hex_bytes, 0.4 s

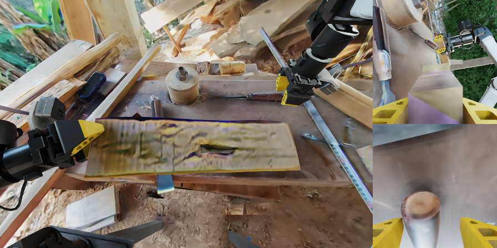R 274 370 303, -14 99 -5, -10 -7 -99, 52. L -190 260 133, 84 17 51, 28 -95 -14, 40. Camera 404, -5 87 49, 100 6 0

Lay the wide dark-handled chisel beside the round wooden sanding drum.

5F98F361B8378645847277FF8017FE800800800FED
